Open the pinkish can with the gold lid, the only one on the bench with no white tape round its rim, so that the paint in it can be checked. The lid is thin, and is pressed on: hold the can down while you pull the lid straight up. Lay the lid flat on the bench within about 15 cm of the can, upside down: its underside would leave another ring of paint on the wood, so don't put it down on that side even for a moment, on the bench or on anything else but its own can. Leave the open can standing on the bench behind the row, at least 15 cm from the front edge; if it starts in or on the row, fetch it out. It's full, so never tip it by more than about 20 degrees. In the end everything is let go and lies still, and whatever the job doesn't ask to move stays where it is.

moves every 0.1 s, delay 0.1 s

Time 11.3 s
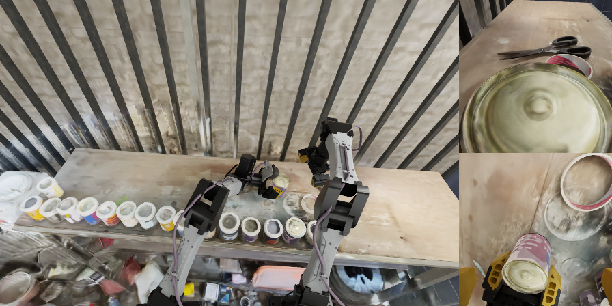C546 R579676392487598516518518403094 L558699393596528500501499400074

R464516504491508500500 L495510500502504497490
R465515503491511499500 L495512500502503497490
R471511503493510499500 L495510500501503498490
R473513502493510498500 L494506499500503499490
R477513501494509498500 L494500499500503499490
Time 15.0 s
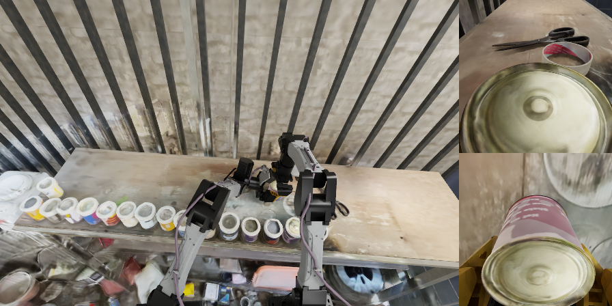C546 R556700394489599502502502400094 L557704393597526497497501400074

R503495500 L500506500
R502494499 L500506500
R502492499 L500506500
R501490499 L500506500
R501490499 L500505500
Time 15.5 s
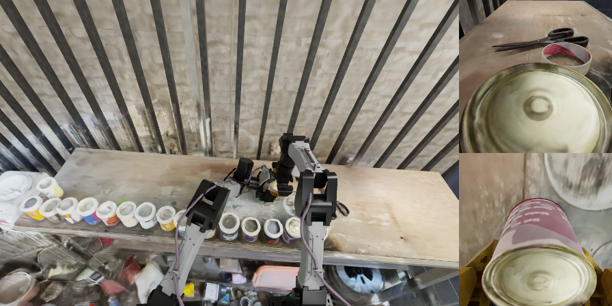C546 R556700394489599503502503400094 L557704393597525497496501400074

R501490500 L500505500
R501490500 L500505500
R501490500 L500505500
R501490500 L500505499
R501490500 L500505499
R501490500 L499505500
R501490501 L499505500
R501491501 L499504500
R501493501 L500504499
R501496501 L499504500
L499504500
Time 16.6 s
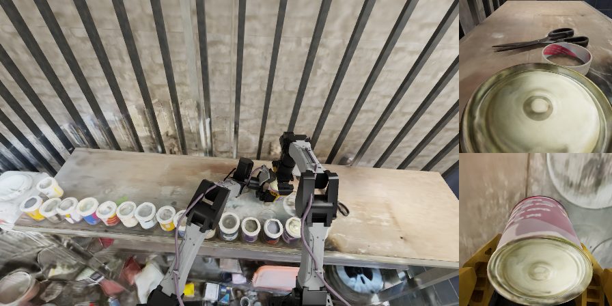C546 R556698394489599504503505400094 L557704393597525497496501400074

L499504500
L499504500
R500500501500501501469 L499504500
R500500501500500501469 L500504500
R499500501500500501486 L500504500
R499500502501500501491 L499504500
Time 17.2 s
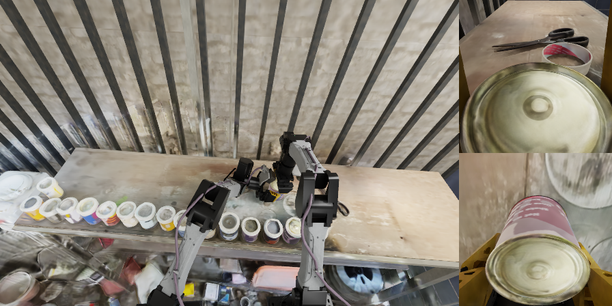C546 R556698394489599504503504400073 L557704393597525497496501400074

R499500502501500501491 L499504500
R499500501500500501491 L499504500
L500506499
L500508499
R500497501 L499510499
R500495501 L499512500
R500492502 L499512500
R500490502 L499512499
R500492502 L499512499
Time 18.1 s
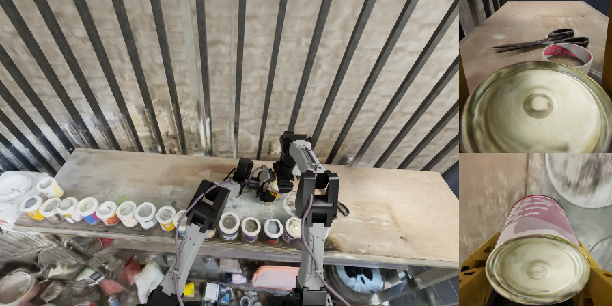C546 R556696394489599504503504400073 L557704393597525497496502400074

R500496502 L499512499
L499512499
L499512499
L499512499
L499512499
L499513499
L499512499
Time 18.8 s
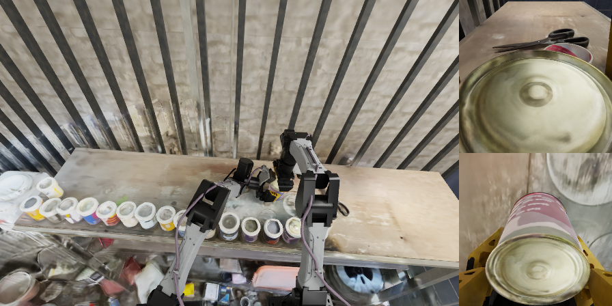C546 R556695394489599505503505400073 L557704393597525497496502400074

L499512499
L499512499
L499512499
L499512499
L499512499
R500493499506499500490 L499506499
R499485498513498501490 L499499499
R497481495517494502490 L499499499499500501521
R495478492518490502490 L499499500500499501521
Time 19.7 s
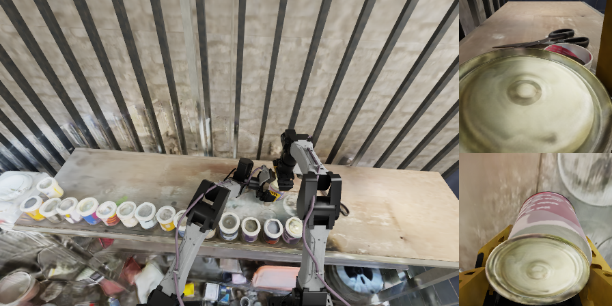C546 R556692396488598517505517402073 L557705394596526498498500400080

R494485492517487502490 L489485499495499500514
R489490492516484503490 L480460499492499497500
R486489493512486504490 L482452499492500496500
R485487493513485504490 L477440501489499495500
R486490494515484504490 L474432502487498494500
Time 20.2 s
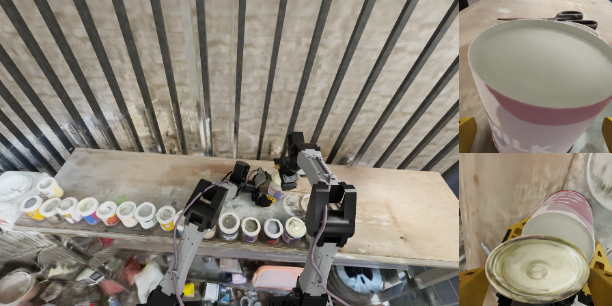C546 R555686397482591537518540410073 L551710394594533501505488401094

R489497492510487502490 L480434501491500493500
R488497491510486502490 L484431501490499492500
R489497493513485502490 L488426499488500491500
R492498492510488502490 L494428497492501490500
R492496491511487502490 L496427498491500490500
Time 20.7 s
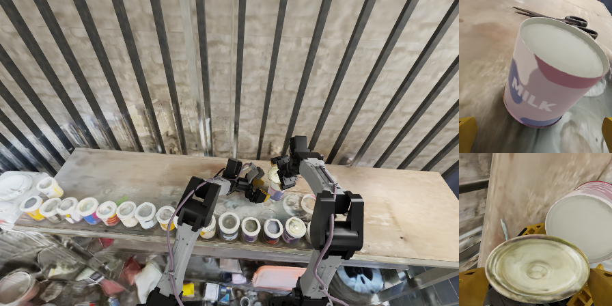C546 R552683397472582549530556423073 L543706395593536503516466407094

R491495493514485502490 L497428497488499490500
R489495492517483503490 L497426497484498490500
R490497492511487502490 L497428498490499490500
R489498490511486502490 L497428498489499490500
R489496492514484502490 L496429497487498491500
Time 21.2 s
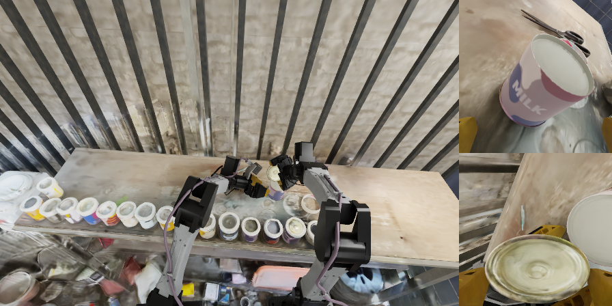C546 R549680398462571560539571441073 L542701395593536503523447418094

R488495491517482503490 L496428497483497491500
R487493491518481503490 L495426498482495491500
R485494490518480503490 L495425498482495491500
R484494489518480503490 L494426498481495492500
R484494489518480503490 L494427498481495492500
